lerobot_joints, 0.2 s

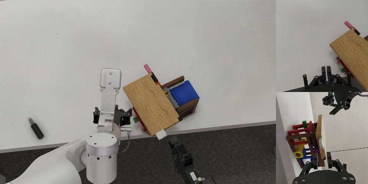R joints 25 33 -86 -95 -20 44 -41, 437 -31 107, 95 29 -8, 11 -11 99, 21. L joints -75 39 102 -98 -112 11 50, 537 109 136, 66 -11 -74, -16 -99 0, 3. Camera 193 89 1060, 38 -5 -92, -12 -99 0
{"right_j1.pos": 24.5, "right_j2.pos": 32.8, "right_j3.pos": -86.2, "right_j4.pos": -94.9, "right_j5.pos": -20.4, "right_j6.pos": 44.4, "right_j7.pos": -40.8, "right_grip.pos": 30, "left_j1.pos": -75.1, "left_j2.pos": 39.1, "left_j3.pos": 102.5, "left_j4.pos": -97.7, "left_j5.pos": -112.1, "left_j6.pos": 10.7, "left_j7.pos": 49.8, "left_grip.pos": 5}

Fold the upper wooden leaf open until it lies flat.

{"right_j1.pos": 24.7, "right_j2.pos": 31.8, "right_j3.pos": -87.4, "right_j4.pos": -93.5, "right_j5.pos": -22.2, "right_j6.pos": 45.7, "right_j7.pos": -41.7, "right_grip.pos": 31, "left_j1.pos": -75.1, "left_j2.pos": 39.1, "left_j3.pos": 102.5, "left_j4.pos": -97.7, "left_j5.pos": -112.1, "left_j6.pos": 10.7, "left_j7.pos": 49.8, "left_grip.pos": 5}
